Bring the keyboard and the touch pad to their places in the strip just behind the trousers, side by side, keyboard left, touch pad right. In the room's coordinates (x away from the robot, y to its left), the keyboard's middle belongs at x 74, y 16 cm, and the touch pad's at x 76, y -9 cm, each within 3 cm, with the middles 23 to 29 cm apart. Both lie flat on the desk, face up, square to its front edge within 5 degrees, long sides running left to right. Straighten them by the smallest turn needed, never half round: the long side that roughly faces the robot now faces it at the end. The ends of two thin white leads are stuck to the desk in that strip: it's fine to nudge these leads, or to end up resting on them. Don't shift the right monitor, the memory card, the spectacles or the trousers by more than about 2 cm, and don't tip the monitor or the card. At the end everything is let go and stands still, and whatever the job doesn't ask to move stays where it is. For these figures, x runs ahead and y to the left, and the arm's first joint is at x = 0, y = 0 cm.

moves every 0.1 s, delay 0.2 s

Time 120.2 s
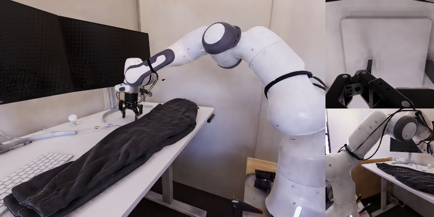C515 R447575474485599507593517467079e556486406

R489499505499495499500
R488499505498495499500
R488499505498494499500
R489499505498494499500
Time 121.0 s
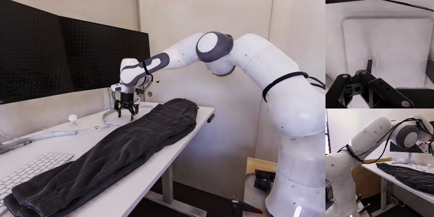C515 R440575477484598507594517472079e551493408

R491499504498495499500
R492499503498495499500
R496499502498495499500
R499499501499495499500
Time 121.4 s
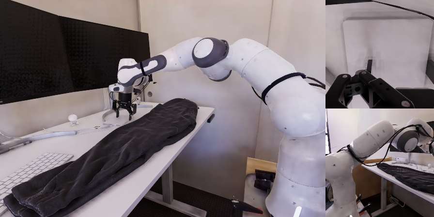C515 R437575479484599506595517475079e547497408

R504499500498496499500
R507499498498497499500
R506499492498497500500
R505499486498497500500
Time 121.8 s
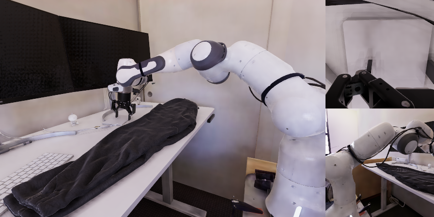C515 R436575479484599506596517477079e546499408

R504498480498497500500
R503498474498497500500
R502498469498498500500
R501498468
R503498472
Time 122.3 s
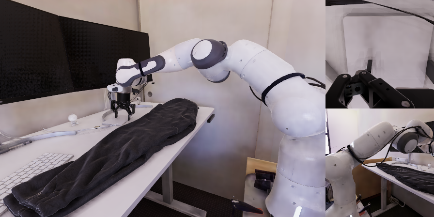C515 R436575477484599507596517478079e546498407

R503498474
R504498476
R504498477
R504498477
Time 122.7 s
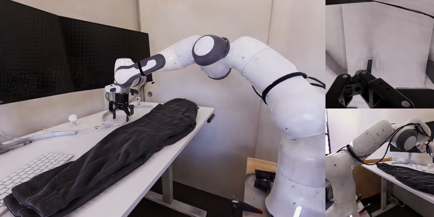C515 R434575472485599507596517479079e547495406

R504499478
R503499480
R503500482
R503501484
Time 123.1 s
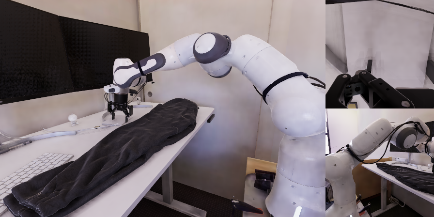C515 R434575469484599507596517479079e547493405

R503501486
R503501486
R503501487
R503501487
R503501487
R503501487
R504501490
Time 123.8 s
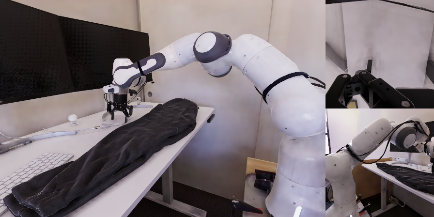C515 R433575468484599507596517479079e547493405

R505501493
R505501495
R505501497
R505501498
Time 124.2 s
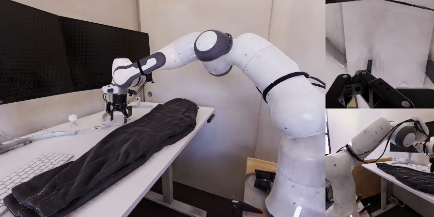C515 R433575466484599506596517479079e548492405

R504501499
R503501499
R502501500
hold
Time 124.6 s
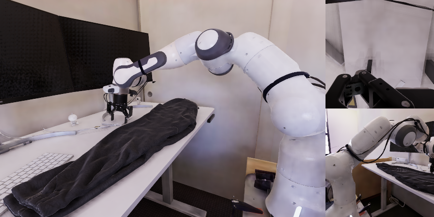C515 R434575465484599505596517478079e549491405

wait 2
R499501500
R498500500500500499500
R496500500
R494500501500501499500
R491500501
R489500502
R487501502
R485501504
R486501505
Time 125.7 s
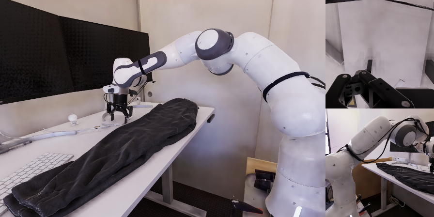C515 R434575464484599505596517478079e549491405

R487500506
R489500506
R490500506
R491500506
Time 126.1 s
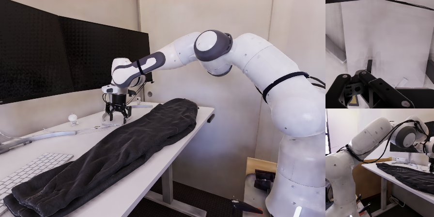C515 R433575464484599504596516478079e548492405

R491500506
R490500506
R490500506
R490500506
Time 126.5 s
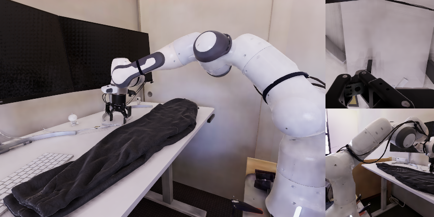C515 R433575464485599504596515478079e547493404

R490500506
R490500506
R489499507
R488499507
R486499507
R485498507
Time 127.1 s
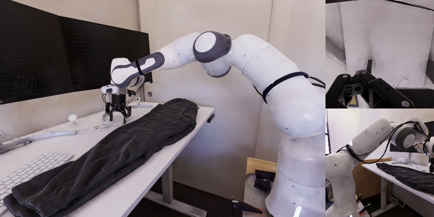C515 R433575464486599504596515478079e547493404

R484498507
R482497507
R482497507
R482497507501501503500
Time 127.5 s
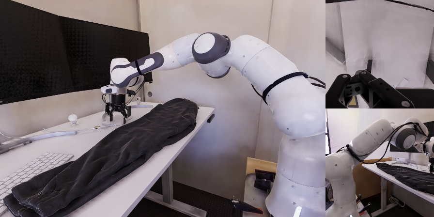C515 R433576464487599504596513477079e546494404

R482497507501501503500
R482497507502500504500
R482496507502500504500
R482496507502500504500
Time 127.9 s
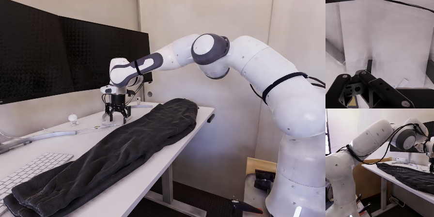C515 R433576464488599503597512477079e545495404

R482496507502500504500
R482496507502500504500
R481495508502500504500
R480494508502500504500
R479493509502500504500
R478492509502500504500
R477491509502500504500
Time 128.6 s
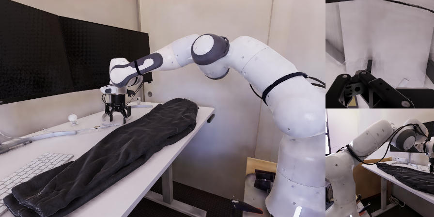C515 R433576464488599503597512477079e545495404

R475490510502500505500
R474488510503500505500
R473488511503500506500
R475488511503500506500
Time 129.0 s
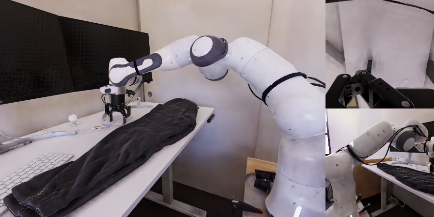C515 R432576464490599502597511477079e544496404

R475488511503500506500
R476488510503500506500
R477488510503499506500
R477488510503499506500
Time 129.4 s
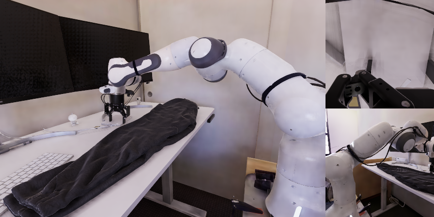C515 R432576464490599502597510476079e543498404

R477488510503499506500
R477488510503499506500
R477488510503499506500
R478484510504500507500
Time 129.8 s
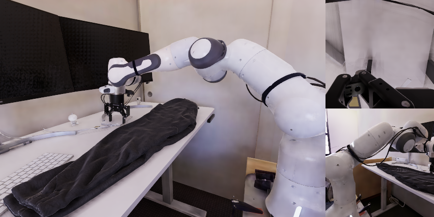C515 R431576464490599502597510476079e543498404

R478481509504500507500
R479477509504500508500
R479473508504501509500
R478470505505505509500
R477467502505510510500
R475466498505517509500
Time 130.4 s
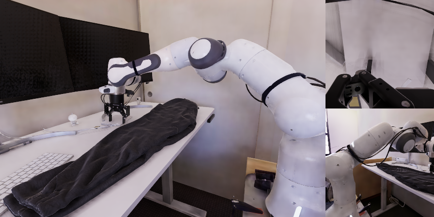C515 R431575464490599502596510476079e542498404

R475467494505522508500
R475472493505524507500
R477476496506524507500
R480479500506518506500
